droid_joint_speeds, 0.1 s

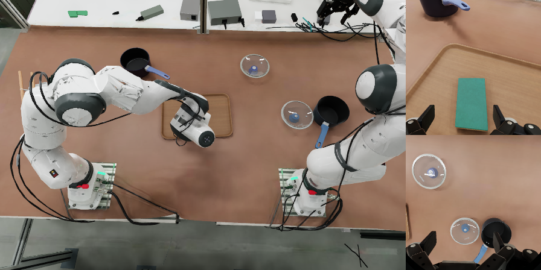R joints -2 6 2 -86 -1 88 -5, 574 -536 449, -6 -3 -100, 8 -100 2, 89. L joints -45 31 -27 -119 65 117 -142, 303 63 70, 61 29 -74, 41 -91 -2, 89. Camera -224 -22 1153, 38 0 -93, 2 -100 1

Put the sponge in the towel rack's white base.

[0.00, 0.00, 0.00, 0.00, 0.00, 0.00, 0.00, 0.00, -0.06, 0.08, 0.01, 0.06, 0.01, -0.07, -0.06, 0.00]
